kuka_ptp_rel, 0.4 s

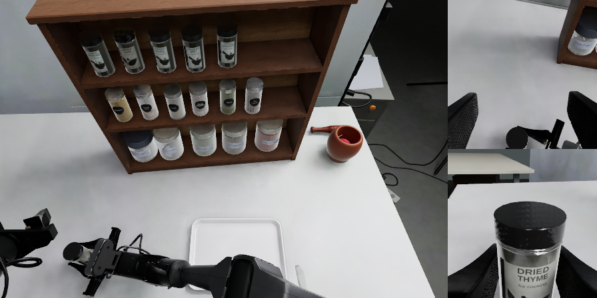R joints 78 158 -113 -8 -35 6, 214 374 61, 25 96 -10, 97 -25 0, 42. L joints 23 41 -54 0 57 0, 207 362 313, 78 18 -60, 23 -97 1, 74. Camera 9 -3 778, 58 -2 -81, -6 -100 -2

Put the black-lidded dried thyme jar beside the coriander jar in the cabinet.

R: PTP_REL {A1 -5.01, A2 -13.67, A3 10.99, A4 -8.66, A5 7.05, A6 7.80}
R: GRIP(0.0)
L: GRIP(74.0)
